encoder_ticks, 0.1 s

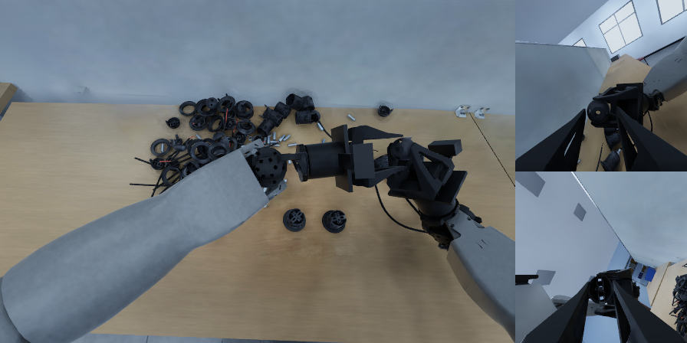R joints 7 -21 20 83 -86 -35 69, 454 -96 242, 39 68 62, 39 49 -78, 35. L joints 17 35 -55 -94 9 -31 23, 450 -83 242, 16 -98 7, -86 -17 -49, 48. Torso joints -171. Base. Head 0 62. Camera 247 121 573, 42 4 -91, 8 -100 -1
2132,1805,2275,2990,1067,1647,2828,35,2237,2449,1424,975,2149,1694,2310,48,-171,0,0,2048,2048,2758

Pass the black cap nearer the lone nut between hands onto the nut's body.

2132,1805,2275,2990,1067,1647,2828,24,2238,2448,1424,976,2149,1695,2310,47,-171,0,0,2048,2048,2759
